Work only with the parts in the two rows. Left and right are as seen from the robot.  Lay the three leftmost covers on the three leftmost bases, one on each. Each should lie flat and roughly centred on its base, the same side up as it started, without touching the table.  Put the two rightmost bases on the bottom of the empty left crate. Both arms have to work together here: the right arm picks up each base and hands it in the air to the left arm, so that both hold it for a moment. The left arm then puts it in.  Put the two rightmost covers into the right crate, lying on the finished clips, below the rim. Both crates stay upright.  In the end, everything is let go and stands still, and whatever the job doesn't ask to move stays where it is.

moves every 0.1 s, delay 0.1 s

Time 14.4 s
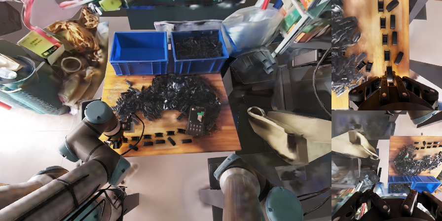C563 R605586335497587549400500494088 L449687306500600500505500400019

L499502499500500500510
hold
hold
hold
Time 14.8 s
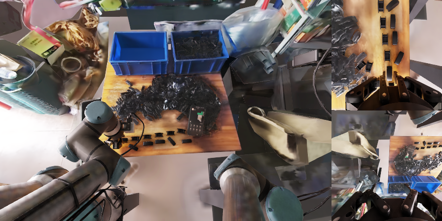C563 R605586335497587549400500494088 L449688306500600500505500400030

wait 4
L500495501
L500491501
L503488499500503500500
L506486498500506500500
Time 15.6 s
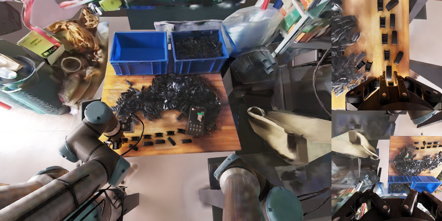C563 R605586335497587549400500494088 L449687305500600500505500400030

L518490490500518500500
L530493483500529500500
L537496478500536500500
L541499475500539500500
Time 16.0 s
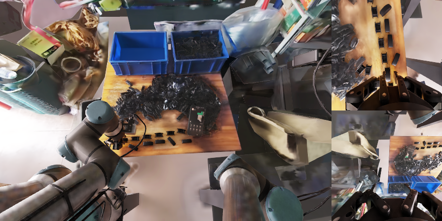C563 R605586335497587549400500494088 L453685304500600500493500400030

L535500478500532500500
L528500482500524500500
L519500488500515500500
L511500493500509500500
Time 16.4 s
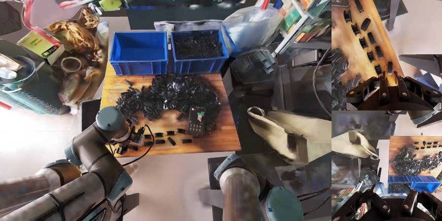C563 R605586335497587549400500494088 L461685299500600500466500406030

L506500496500505500500
L503500498
L502500499
hold
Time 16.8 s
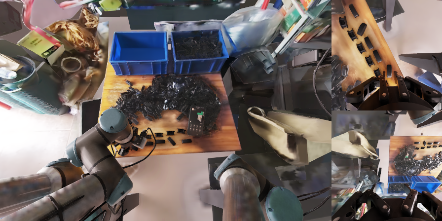C563 R605586335497587549400500494088 L463685297500600500461500408030

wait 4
L499505500
L499511500500502500500
L499515500
L499518500
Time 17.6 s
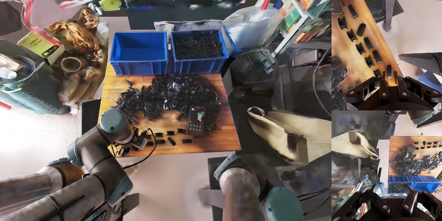C563 R605586335497587549400500494088 L463686297500600500460500409030

L499517500
L499516500
L499512501
L499508501
